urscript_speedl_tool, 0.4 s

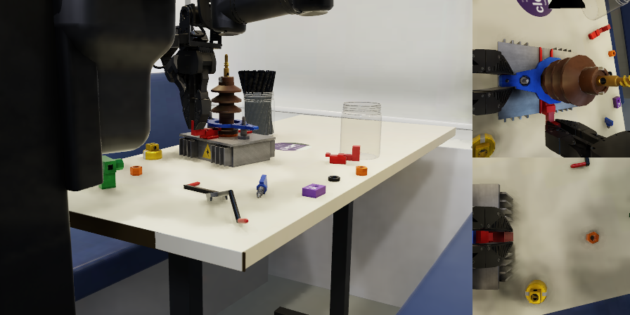R -97 198 1331, -2 100 -3, -68 0 73, 16. L -92 197 1472, 38 82 -43, -75 0 -66, 20. Camera 297, 0 21 98, 100 0 0

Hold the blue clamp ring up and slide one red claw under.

speedl(in_tool([-0.016, -0.001, -0.001, 0.00, 0.00, 0.00]), a=5) # right
rq_move(252) # right
speedl(in_tool([0.000, 0.000, 0.000, 0.00, 0.00, 0.00]), a=5) # left
rq_move(236) # left
